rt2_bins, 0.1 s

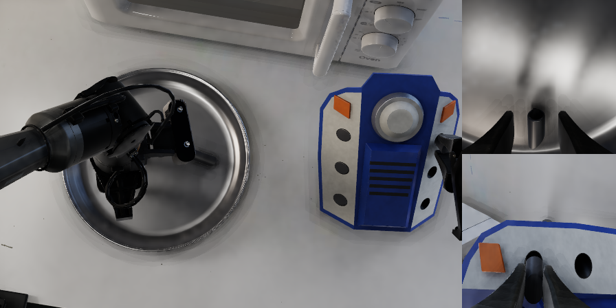R 308 -256 123, 52 26 -81, -83 -7 -55, 13. L 231 148 27, -6 14 -99, -94 -33 1, 34. Camera 83 -32 893, 22 4 -98, 18 -98 0

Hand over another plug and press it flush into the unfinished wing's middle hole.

0 129 128 127 128 128 128 235 128 128 127 128 128 128 168
